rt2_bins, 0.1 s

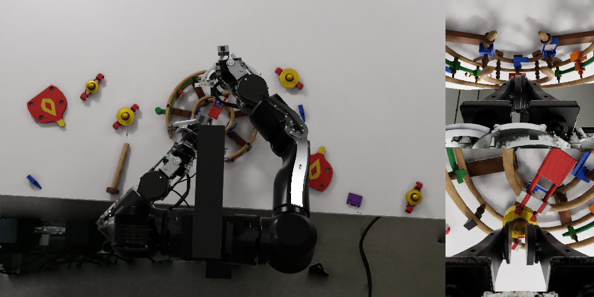R 404 1 90, 16 1 -99, -13 99 -1, 16. L 306 44 78, 73 -28 -63, 36 93 0, 0. Camera 10 -17 1560, 15 1 -99, 7 -100 0

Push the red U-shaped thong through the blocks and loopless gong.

0 128 128 128 128 128 128 214 128 128 127 128 128 128 255
